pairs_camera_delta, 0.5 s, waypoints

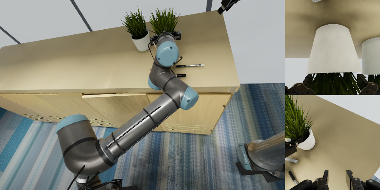R 343 -361 563, -18 23 96, 82 -50 27, 37. L 116 -318 709, 9 -59 80, -97 12 20, 88. Camera 1394, -26 -52 -82

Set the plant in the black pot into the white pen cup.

R: position x=+0 y=+0 z=+0 rotation rx=+0.0 ry=+0.1 rz=+0.1 grip=-1 | L: position x=-10 y=+64 z=-86 rotation rx=+0.1 ry=+0.1 rz=+0.0
